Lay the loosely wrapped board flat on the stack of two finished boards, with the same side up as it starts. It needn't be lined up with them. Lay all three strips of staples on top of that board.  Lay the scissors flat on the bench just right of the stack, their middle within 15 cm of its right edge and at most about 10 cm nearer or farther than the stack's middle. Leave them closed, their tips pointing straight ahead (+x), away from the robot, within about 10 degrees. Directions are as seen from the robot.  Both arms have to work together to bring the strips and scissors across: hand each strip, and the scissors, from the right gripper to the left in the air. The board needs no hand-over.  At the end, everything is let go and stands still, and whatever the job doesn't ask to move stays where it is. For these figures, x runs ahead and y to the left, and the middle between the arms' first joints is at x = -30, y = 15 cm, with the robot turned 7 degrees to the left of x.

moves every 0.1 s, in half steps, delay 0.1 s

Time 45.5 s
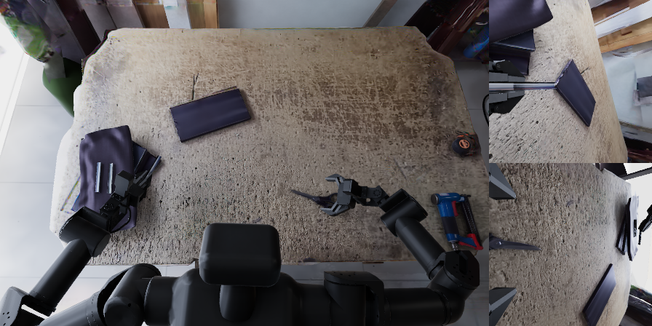C568 R570792336421556522523493597107e620717253 L403777350522553582595508469013e370720227

R584544483489508511500e479552494 L381516491492436488490e542552463
R557532490493508508500 L394512498494442487490
R526512499499504504500 L430532499497464492490
R509504504 L467548502501484498490
L492550499499494497490
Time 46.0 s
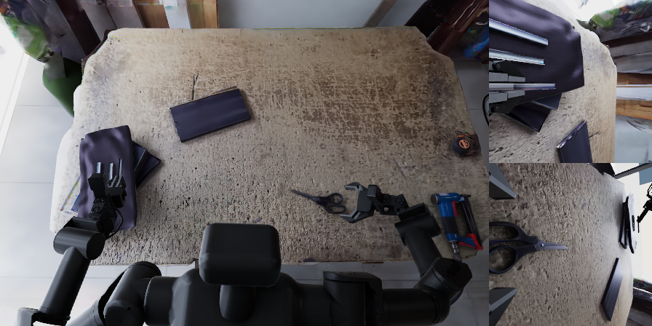C568 R583799333418553522527500596107e617724253 L381786348492557582600501509013e376729221

L500538500
L499516502
L500506500
hold
hold
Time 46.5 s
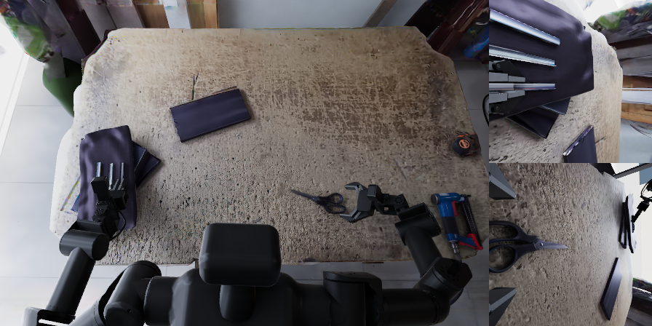C568 R583799333418553523527500596107e616725253 L381790348492558581599500510013e378732222

R492518503 L500500500500500500521
R485536505500502500500 L500500500500500500521
R480548507 L500500500500500500516
R482552508 L500500500500500500505
R484540507 L501476496
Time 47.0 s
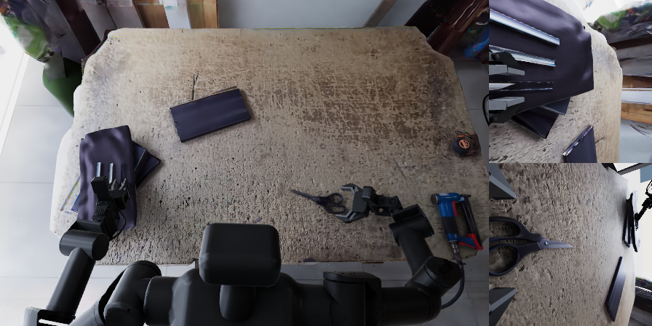C568 R580808334419553523528500596107e613730255 L381790348492558581599500510032e378731221

R490526505 L501450492
R497510503 L500438489
L499440487
L499464491
L499488497
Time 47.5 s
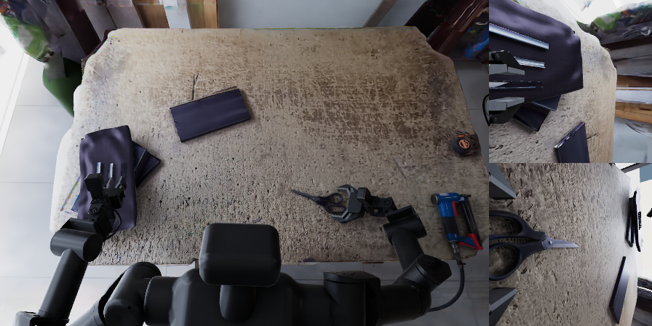C568 R579811335419553524528500596107e610734257 L381778346492557582600500510032e377728219

hold
hold
hold
R501500498500502500460 L515500501499506502522
R501500498500502500460 L529498503500512504522
R503502499500500500469 L555496508499522508514
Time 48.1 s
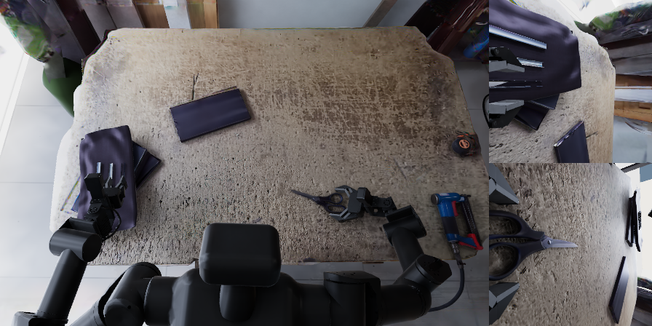C568 R579811335418553524528500596086e611734256 L384778346494557582600502506050e375726220

R502502501500500500481 L575496512498530510500
R495480502500502500481 L593492514499540513500
R488460504500502500481 L602492513499544513500
R469428509503496499490 L606492515499546515500
R452408518503494497490 L607490517499546515500
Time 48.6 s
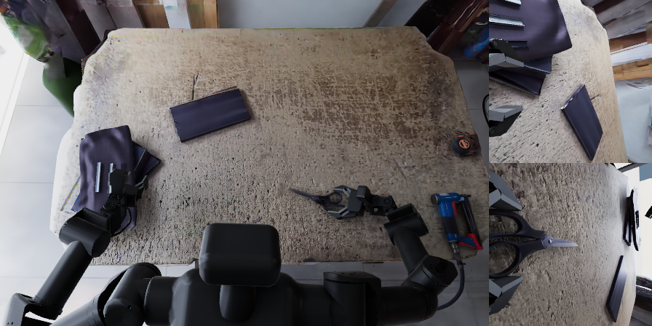C568 R576804336419554524528500596086e614729255 L406776350515559580595512473053e369721230

R422412530508488490490 L607488517499546515500e472474579
R399428539512482485490 L607486517499546515500e476470589
R380436544515478484490 L606484519501546515500
R377442547515478482490 L604484521501546515500
R368442548515476484490e466542549 L601484522501546515500
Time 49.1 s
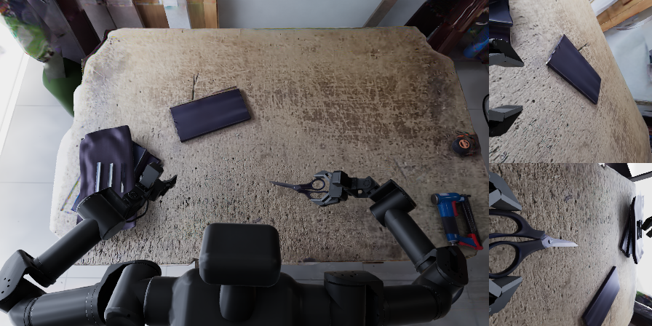C568 R552788345425564517513490599086e616723260 L434775352538564567575521437053e365716251

R369442550515476484490e453552561 L598476529504544517500
R366438553517478485490 L614470533506546513500
R369438550517478485490 L624460535505546508500
R366442547515476484490 L615468529505544510500
R368444548515476484490 L607474528503542510500
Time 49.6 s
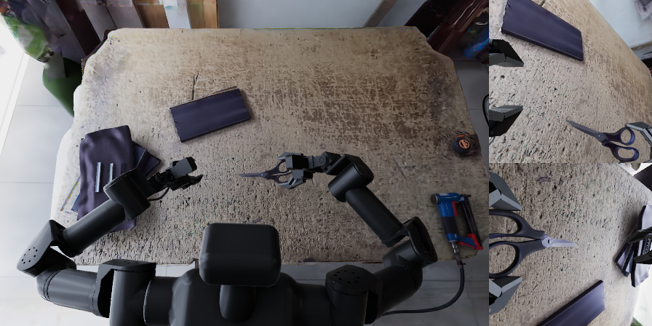C568 R521777356435575510491479597086e602731278 L459773357552570548540529413053e373726271

R373444547515476484490 L592490527502532507500
R378448545515478484490e402496593 L581500529504520506500
R408460533511482487490e418496567 L566516523501510503500
R430470520507488492490 L558522522
R470484512503496497490 L540524520
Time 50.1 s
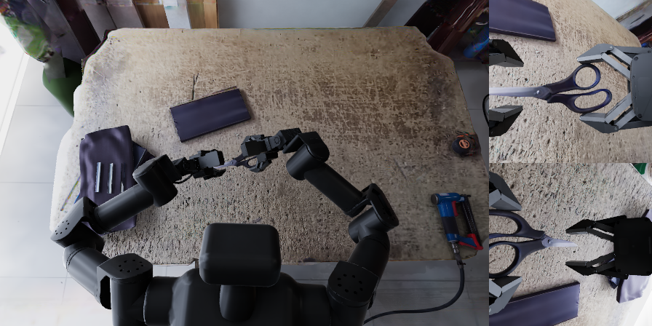C568 R496768366444583508472472592086e584732297 L478775363556572539524531408053e384732286

R488492504 L531518514
L516508508
L507502503
R496496499
R496496499
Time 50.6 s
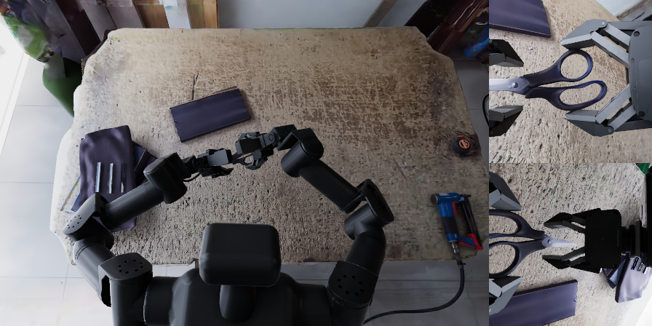C568 R494767366444582508471472592086e582731299 L482777364557572539524531408053e389735289

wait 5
L500500500500502500460
L500500500500502500460
L498500499500500500467
L498500499500500500483
L498500499500500500483
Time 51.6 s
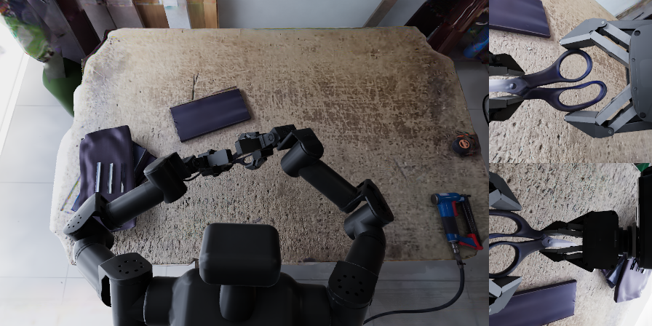C568 R494767366444582508471472592086e582731299 L482777364557572539523531408027e389735289

L498500499500500500483
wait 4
R502502501500500500521
R502502501500500500521
R502500501500500500517
R503502499501500498505
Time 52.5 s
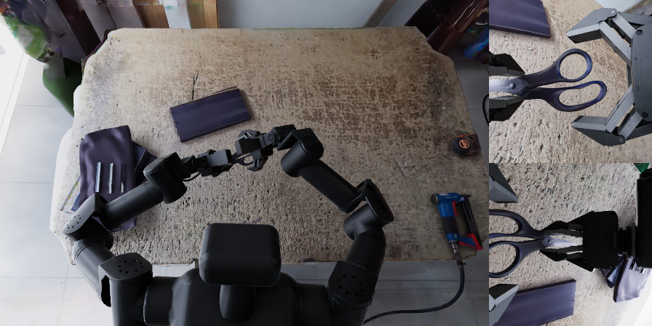C568 R494766366444582508471472591106e582731299 L482777364557572539523531408027e388735289

hold
hold
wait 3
R511488500 L483508500
R523476500 L463518496
R552458494 L432532489501514509490
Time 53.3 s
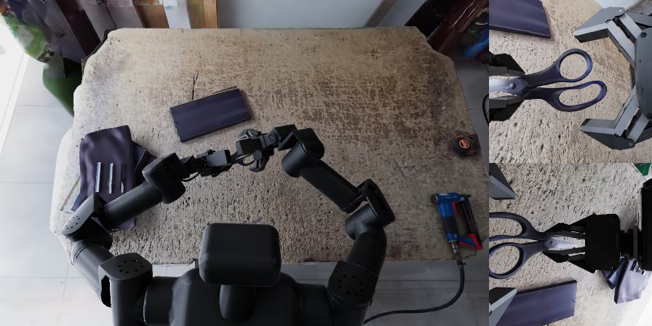C568 R496765366444583507470472591107e585730297 L479778364557572539523532408027e386733287

R575448484 L411538481501530513490
R588456472 L407536479503544520490
R589472459 L412530477505556526490
R567486464 L421524476507562526490
R546492475e531504465 L419524477509562527490
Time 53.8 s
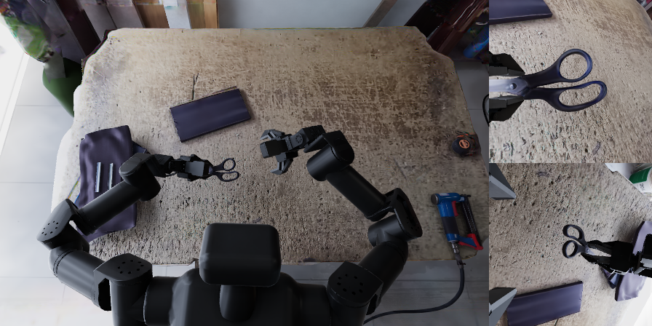C568 R516755359444583508471472591107e597726290 L459786357556581515475535410027e377724283

R520496486e511508483 L421522478509562527490
R506500496 L422522479507562526490
L424520481507562526490
L428518481507562526490
L431518480506564524490
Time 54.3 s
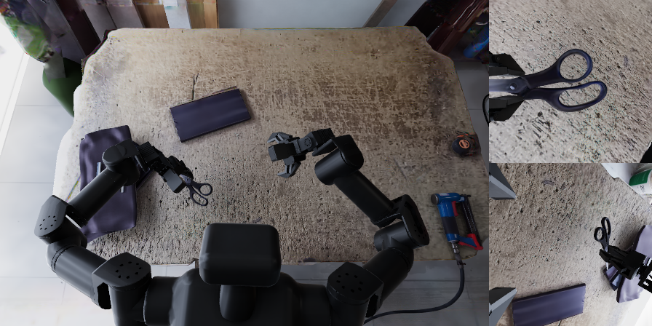C568 R518755357444583508471472591107e601726287 L439792349536593492421526444027e378721287

L431518480506564524490
L430518482508564524490
L431516480508564524490
L438518483506558524490
L444520483505554521490
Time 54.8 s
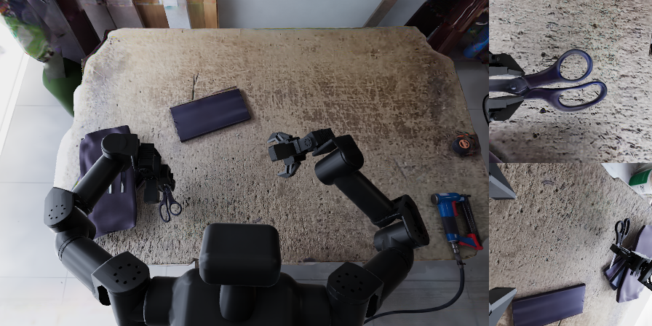C568 R518755357444583508471472591107e601726287 L420798343506599485400506500027e382721293

L468538488502536511490
L485556494502518505490
L498552495499506502490
L502538494
L503518499e502494505
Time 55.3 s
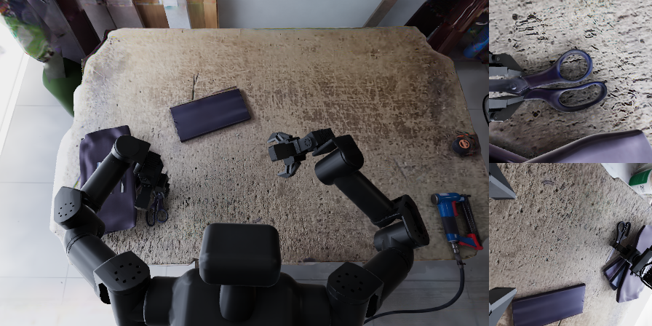C568 R518755357444583508471472591107e601726287 L415809341497599486402500518027e386724296

L503506497e497488503
hold
hold
hold
L499502497500500500526
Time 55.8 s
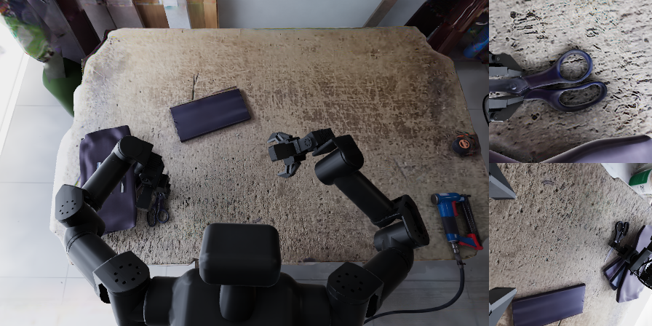C568 R518755357444583508471472591107e601726287 L415809341497599486402500518027e386723296

L499502497500500500526
L498500499500500500520
L500500500500500500506
hold
hold
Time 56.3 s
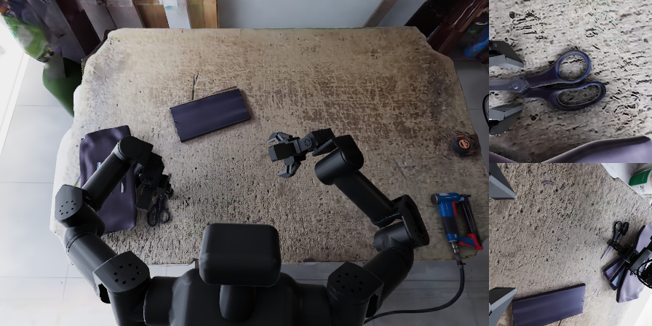C568 R518755357444583508471472591107e601726287 L415809341497599486402500518051e386722296

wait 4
L499474502
L499450502
L497418507
L498398506
L496408509
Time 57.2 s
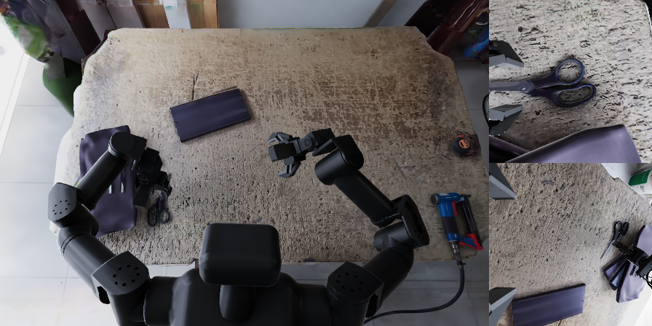C568 R518755357444583508471472591107e601726287 L416795341498599484402501518051e383718296

L495430509
L498462506
L498486506
hold
hold
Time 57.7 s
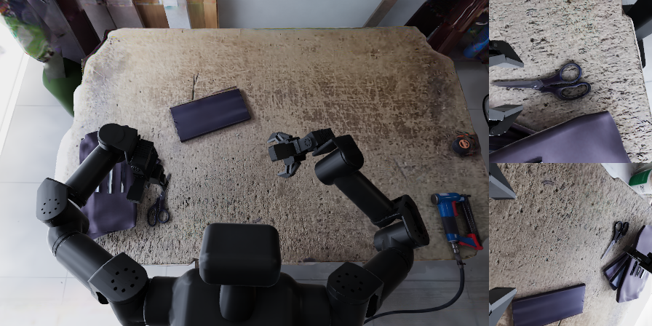C568 R518755357444583508471472591107e601726287 L416786342497599485402500518051e380712296

hold
hold
hold
hold
hold
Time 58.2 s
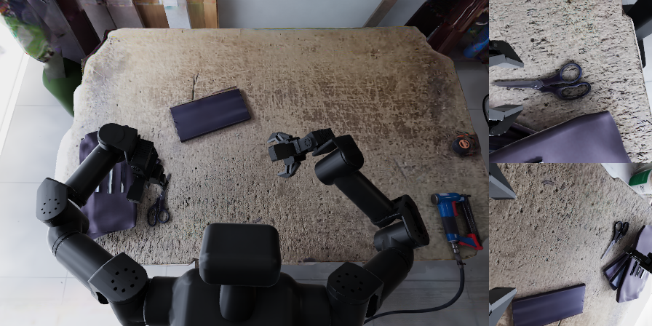C568 R518755357444583508471472591107e601726287 L416786342497599486402500518051e380712296

hold
hold
hold
hold
hold
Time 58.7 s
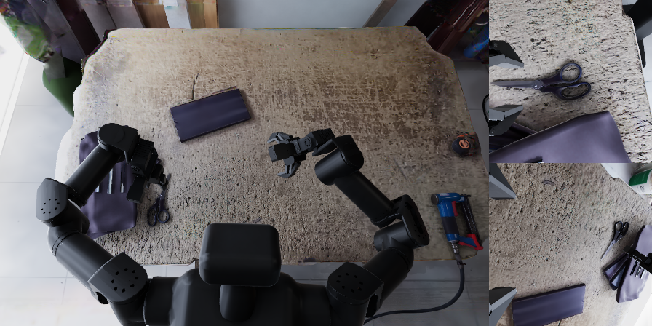C568 R518755357444583508471472591107e601726287 L415786342497599486402500518051e380712296

done
